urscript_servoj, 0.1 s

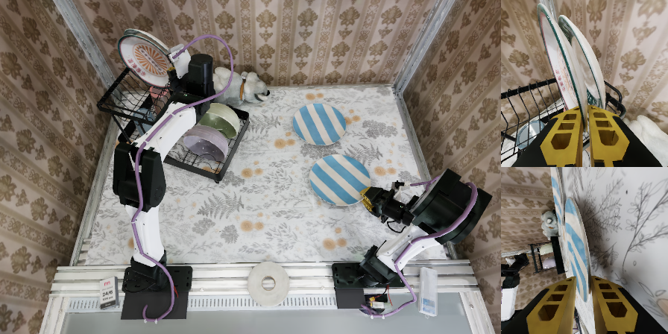R joints -45 97 26 -16 -66 2, 246 -339 31, 65 63 -42, -31 -28 -91, 17. L joints -20 116 100 -3 -57 -16, 562 254 295, 77 61 -19, 62 -78 0, 6. Camera -162 8 948, 50 2 -87, -1 -100 -3
servoj([-0.7899, 1.7005, 0.4549, -0.2841, -1.1543, 0.0294]) # right
rq_move(210) # right
servoj([-0.3425, 2.0164, 1.7369, -0.0550, -0.9906, -0.2751]) # left
rq_move(240) # left

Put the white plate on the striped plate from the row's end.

servoj([-0.8654, 1.7097, 0.4975, -0.5275, -1.0056, -0.1862]) # right
servoj([-0.3476, 1.9962, 1.7943, 0.0100, -1.0375, -0.1603]) # left
rq_move(255) # left
